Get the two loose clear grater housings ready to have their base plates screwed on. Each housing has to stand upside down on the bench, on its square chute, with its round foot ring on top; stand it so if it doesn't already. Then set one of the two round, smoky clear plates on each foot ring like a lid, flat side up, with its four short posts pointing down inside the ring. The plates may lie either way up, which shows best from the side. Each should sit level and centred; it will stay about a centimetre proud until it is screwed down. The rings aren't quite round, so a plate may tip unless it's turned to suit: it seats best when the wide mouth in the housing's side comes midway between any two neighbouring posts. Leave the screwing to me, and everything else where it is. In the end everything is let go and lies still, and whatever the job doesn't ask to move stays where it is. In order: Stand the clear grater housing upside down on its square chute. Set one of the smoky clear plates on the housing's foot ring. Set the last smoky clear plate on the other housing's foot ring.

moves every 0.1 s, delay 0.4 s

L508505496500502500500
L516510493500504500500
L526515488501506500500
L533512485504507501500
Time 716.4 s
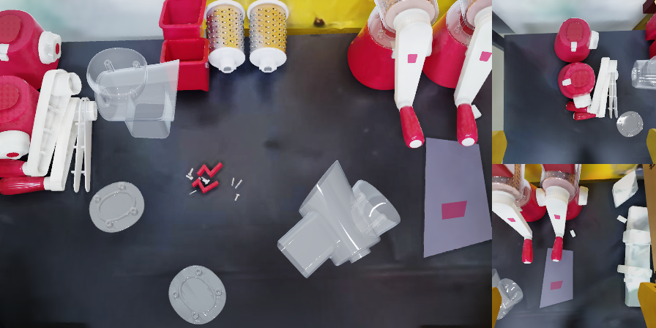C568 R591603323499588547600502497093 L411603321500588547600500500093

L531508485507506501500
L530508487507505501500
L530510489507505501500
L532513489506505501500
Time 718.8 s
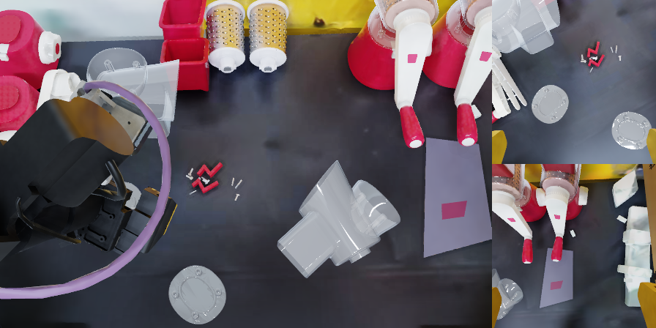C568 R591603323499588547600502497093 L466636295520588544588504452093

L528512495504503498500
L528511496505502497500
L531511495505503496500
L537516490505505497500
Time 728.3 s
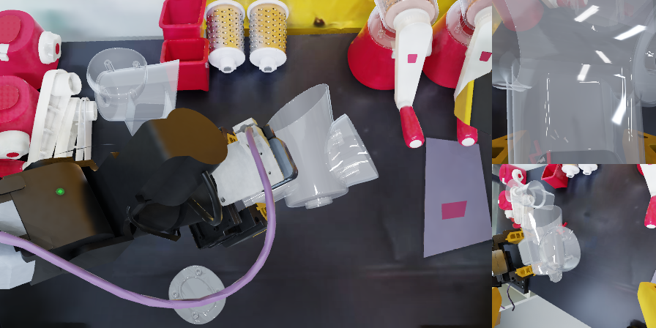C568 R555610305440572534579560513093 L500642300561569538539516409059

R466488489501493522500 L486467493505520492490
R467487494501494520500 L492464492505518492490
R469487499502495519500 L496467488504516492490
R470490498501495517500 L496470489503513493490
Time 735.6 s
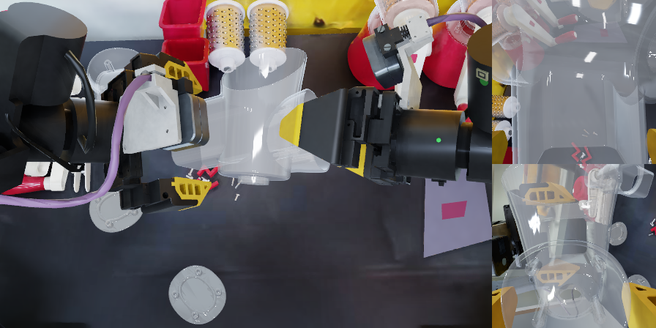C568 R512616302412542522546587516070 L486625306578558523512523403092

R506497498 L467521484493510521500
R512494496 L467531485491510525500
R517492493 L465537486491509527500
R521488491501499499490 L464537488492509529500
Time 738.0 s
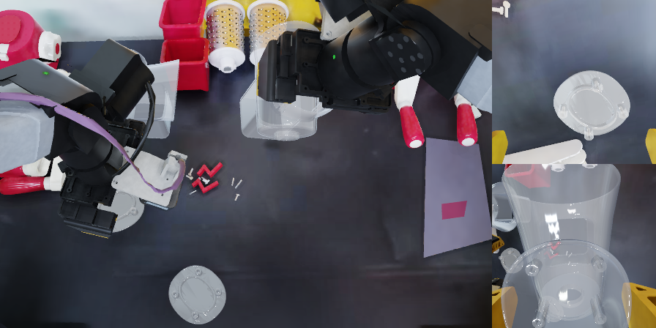C568 R518632324473593525596528500070 L454669307501600504476504403092

R518516493496503485490 L494503491496500504500
R516518493496502487490 L495502491496500503500
R515517492496502489490 L496501492497500502500
R515516491496502490490 L497500494497499501500
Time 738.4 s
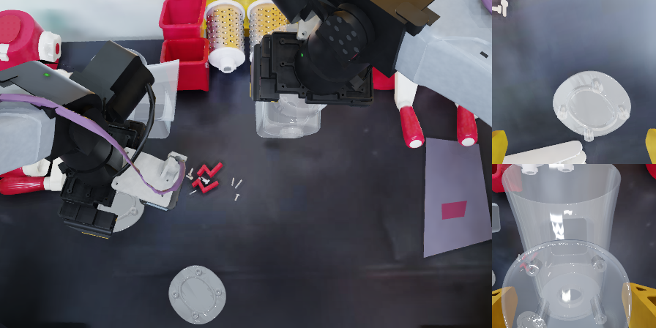C568 R518636327489596524599512497070 L454670307500600504476504403092

R514517491496501491490 L498500497
R514520491496501491490
R514522491496501491490
R513519492496501492490
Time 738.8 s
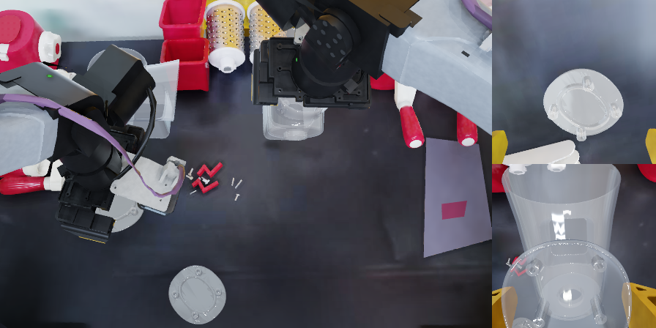C568 R519638327494597524600507496070 L453670305498600501475500403092

R512515493497501492490 L501499501
R512513493497501493490 L502499501
R512513493497501493490 L502499501
R512513492497501492490 L502499501
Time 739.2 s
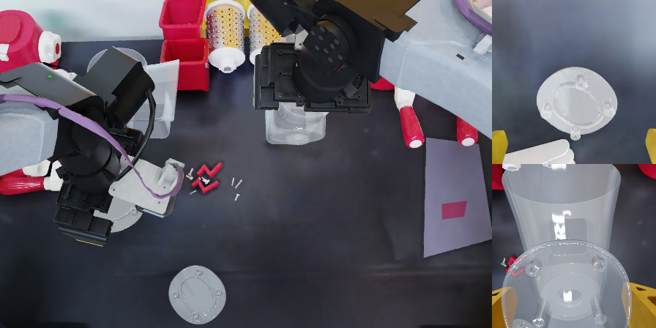C568 R520641326495597523600506495070 L452670304497600499476499403092

R512512492497501492490 L501499501
R511510493497501493490 L502499501
R509508494497500494490 L502499501
R508506495497500496490 L502499501
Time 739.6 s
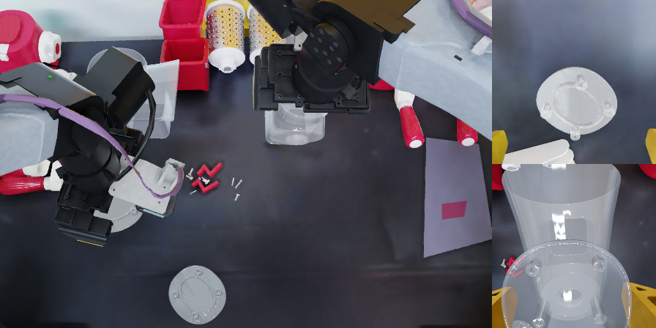C568 R520641327496597524600506495070 L452670304497600499476499403092

R506504495497500497490 L502499501
R504502496 L502499501
R503500498 L502499501
L501499501
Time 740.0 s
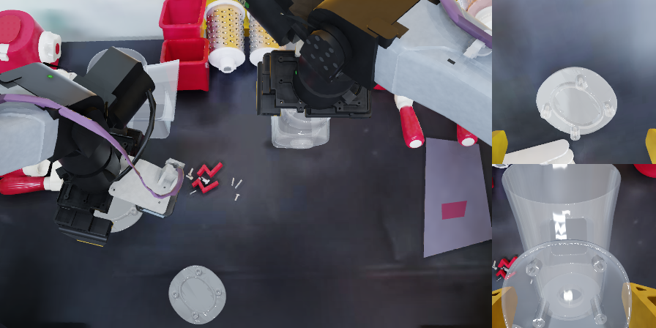C568 R521643326499597523600502495070 L452670304497600499476499403092

L501499501
L501499501
hold
hold
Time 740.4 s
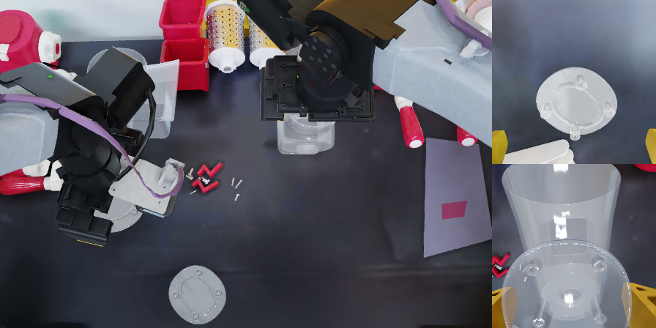C568 R522644325502598521600500495070 L452670304497600499476499403092

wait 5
R498503501 L499504501
R498507500 L497509500
R498510500 L496515500
R500513500 L495519499
R499512501 L494521499
R497510503 L495520500
R496508503 L497517501
R496507503 L497517501
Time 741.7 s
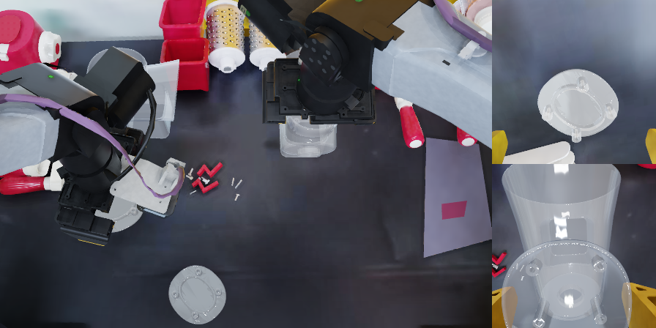C568 R523645324503598520600498495070 L452671304498600499476499403092

R496506503 L497515501
R497506503 L497514500
R497507503 L497513500
R497508503 L497512499
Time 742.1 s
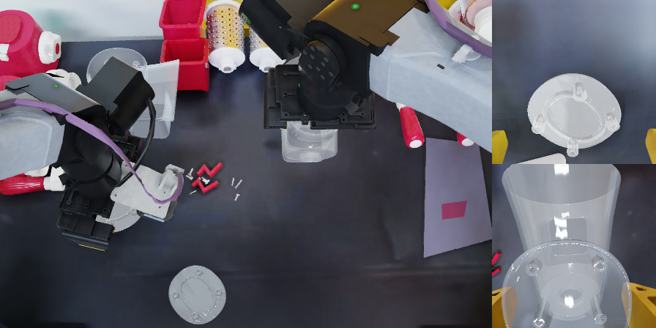C568 R523647324503598520600498495070 L451675304497600499477498403092

R497508503 L497510499
R497506503 L496508499
R497505503 L496508499
R497505502 L496508498
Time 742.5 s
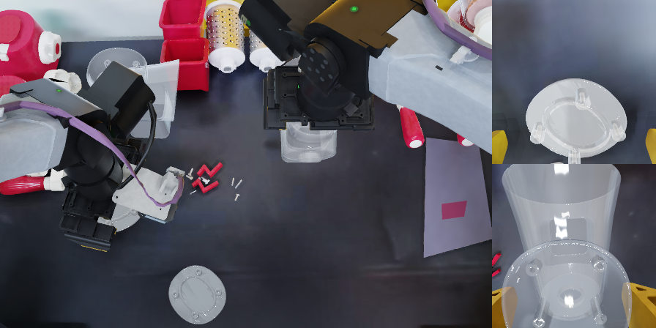C568 R523648324503598520600498495070 L451677304497600499477499403092

R497505502 L496508498
R497505502 L497506498
R497503502 L499503500
R497501502
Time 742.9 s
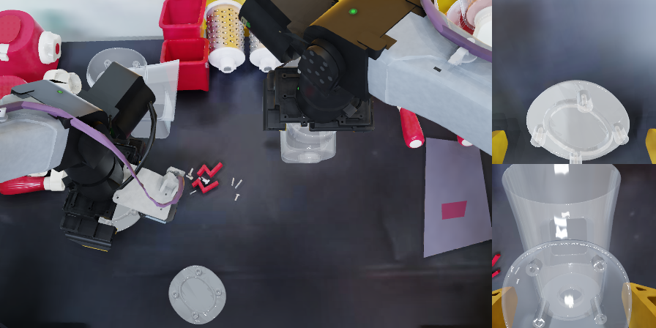C568 R523648324503598520600498495070 L451678304498600500477499403092

R498501501
hold
hold
hold
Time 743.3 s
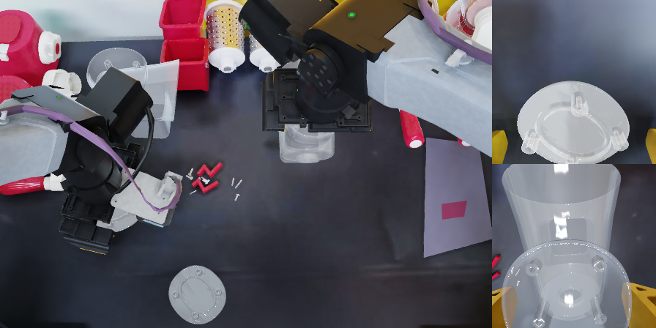C568 R523649324502598521600499495070 L451680304498600499476499403092

hold
R500501499
R500502499
R500503499500500500524 L499500500500500501466
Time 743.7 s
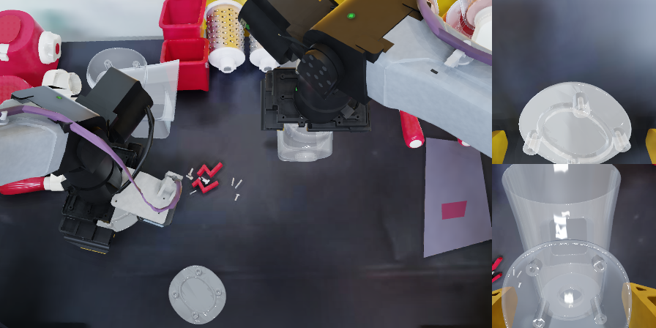C568 R523650325502598521600499495070 L451680304498600500476499403092

R500502500500500500524 L499500500500500501466
R500500500500500500517 L499500500500500501481
L499500499500500501485
L499500499500500501485
L499500499500500501485
R501498499 L499495499
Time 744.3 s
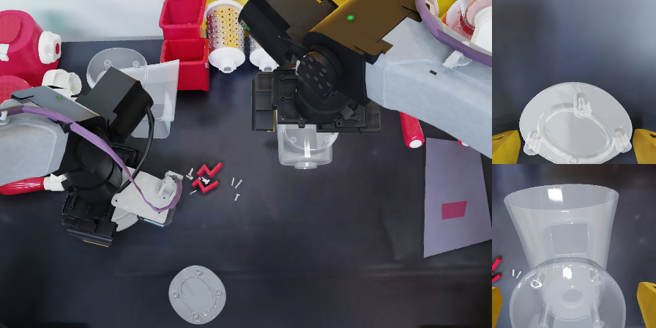C568 R523650325502598521600500495092 L451680304498600500476500403074

R501496499 L499491499499500500490
R501492499 L499481499498499496490
R501488499 L500472499497498492490
R500483500 L504462500496497485490
R500479500500500501500 L511455502497496479490
R501479499501499504500 L519453500495496475490
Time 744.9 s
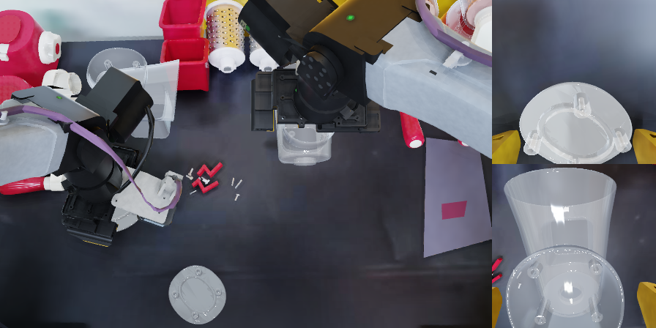C568 R523650325502598521600500495092 L451680304498600500476499403074

R502480497501498507500 L524454497494496473490
R501477495503496514500 L531454495493496471490
R501473495505494520500 L534454494493495470490
R500470494507493525500 L537452495493495470490
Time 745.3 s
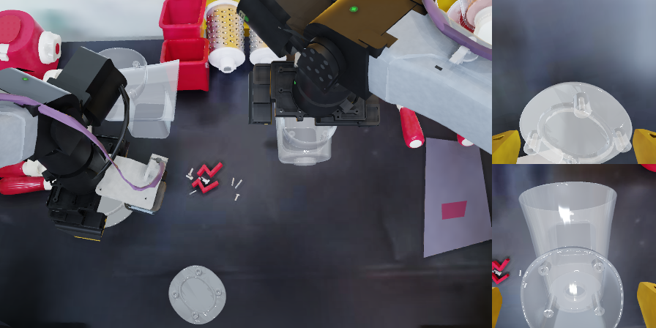C568 R522647326500597523600501495092 L450672304509599496482497402074

R493469496509492528500 L537450497493494469490
R489471494510491530500 L537448498493492469490
R487472492511491531500 L537447498493491468490
R486471491511490532500 L537445498493491468490
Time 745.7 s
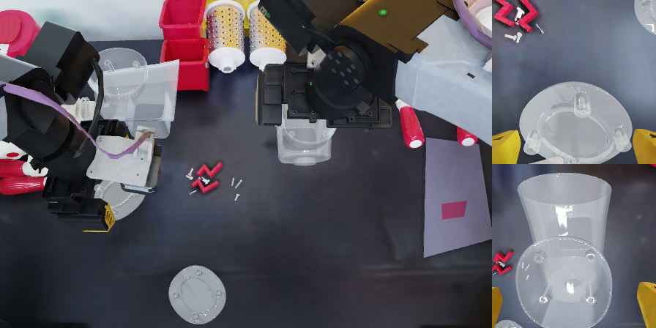C568 R524645324491597523600509497092 L456663304533594490487494401074

R485468492512490532500 L538444499494491467490
R484466492513490533500 L538443502495491467490
R484465492513490533500 L538442504496491466490
R484463491514490533500 L537443503496492466490
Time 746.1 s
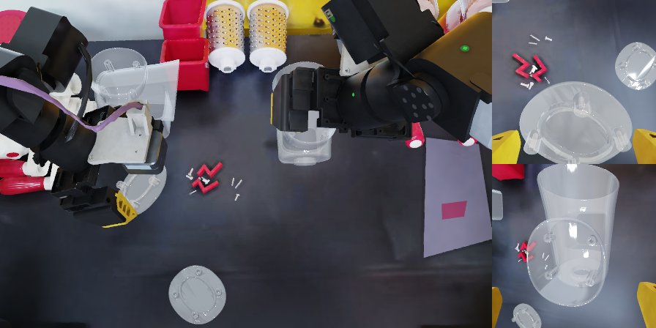C568 R525643321469591527595532503092 L465654303555582486492489401074

R484461491514489533500 L536445501495493466490
R485460490514489534500 L537446500495494466490
R486459489514489534500 L537444500496494466490
R487458488514490534500 L537445502497494466490
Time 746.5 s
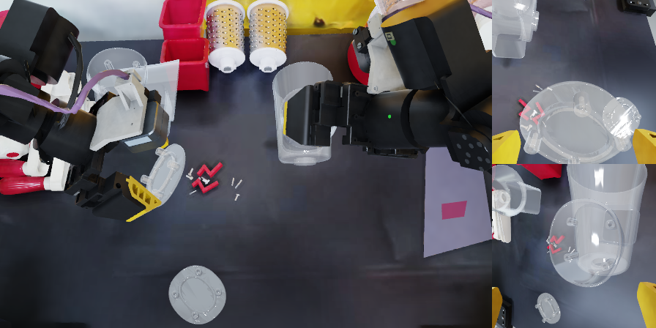C568 R524642317445578530583554510092 L474643303576564488500482402074

R487456487515489534500 L537444504498494465490
R489454487515489535500 L536446505500495467490
R490453486516489535500 L535447505502495467490
R491452485516489534500 L530450503504496471490
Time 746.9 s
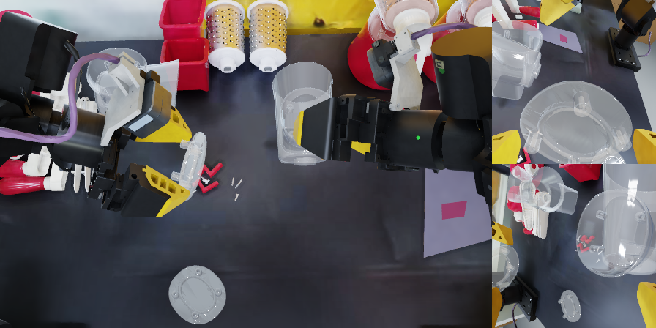C568 R522640314426560531566573518092 L483636302590543492505472404073

R492450483517489534500 L526455504505496475490
R489449484518490533500 L517460505507496481490
R487450485518490531500 L508462507509496486490
R484455488516492525500 L503467505510497489490
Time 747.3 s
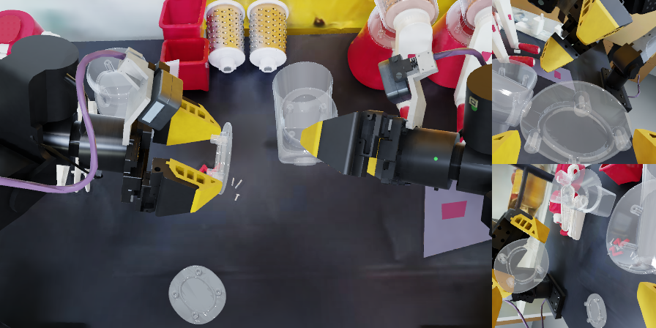C568 R519637310411536530543586525092 L492631302597522496505463407073

R483459488515492520500 L502475503508498492490
R486462489514494516500 L502478502508498493490
R489468492512496513500 L502480502508498494490
R494475493510498510500 L502482501508499494490
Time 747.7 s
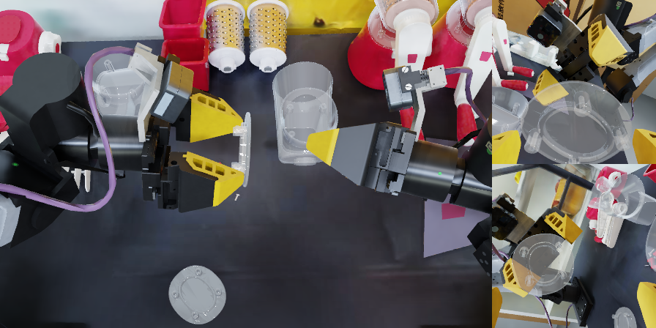C568 R516633309404511527520593532092 L497627302599510498502461408073

R494479495508499507500 L501484500507499495490
R494482496507500506500 L501487500505500496490
R492484497506500505500 L500492500503500498490
R493485499505501505500 L500494500
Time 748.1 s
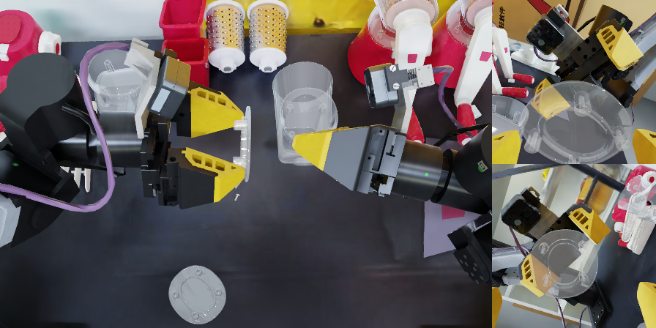C568 R510628307402498521507592539092 L498624303600507499502463407073

R496484500505501504500 L500496500
R498482500506501505500 L500497500
R499482500506501505500 L500498500
R499482499506500505500
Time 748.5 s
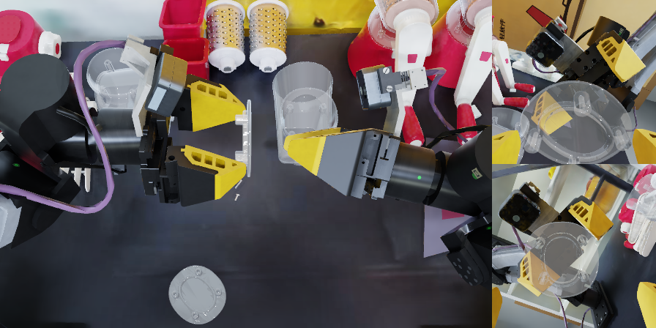C568 R508628306402496520504591540092 L498622303600504500501467406073

R499482499506500504500
R499484499505500504500
R499487499504500503500
R499488500503500503500
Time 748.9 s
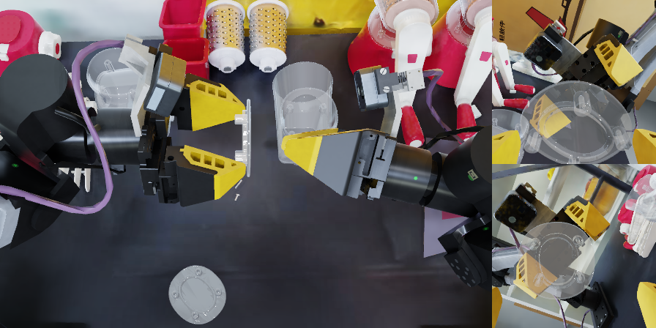C568 R508628306402495521504591541092 L498621303600504500501467405073

R500491500502500502500
R500495500
R501498500
R501499499
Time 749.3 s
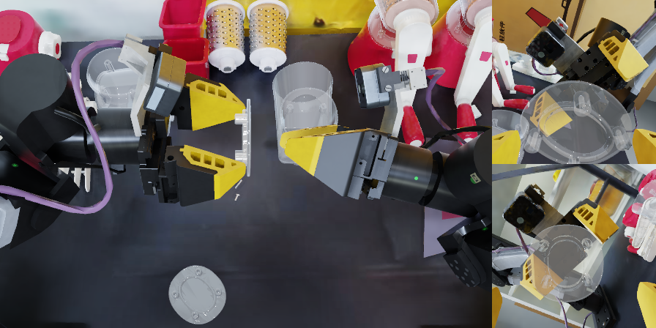C568 R507625306403493521502590543092 L498621303600504500501468405073

hold
hold
hold
R500502501
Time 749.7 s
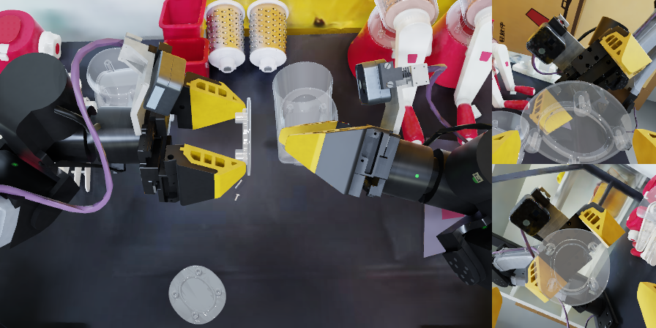C568 R507624306403491521501590544092 L498621303600503500501468405073

R500502501
R500502501
R500502500
R495503501
